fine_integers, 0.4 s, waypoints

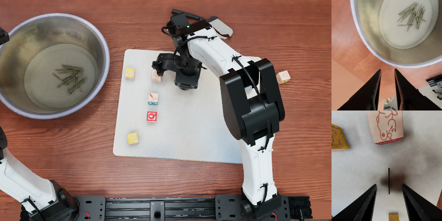R 383 -86 27, -3 -2 -100, 98 -22 -2, 51. L 348 443 195, 9 5 -99, -64 -77 -10, 27. Camera 16 -7 856, 31 -1 -95, -1 -100 1
38322,-8642,2667,-24492,-19631,533,5107,34796,44309,19530,-28792,10432,-1040,2675

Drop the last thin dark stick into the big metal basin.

38408,-8063,1398,-24476,-19520,405,5252,34821,44297,19536,-28800,10411,-1049,2700
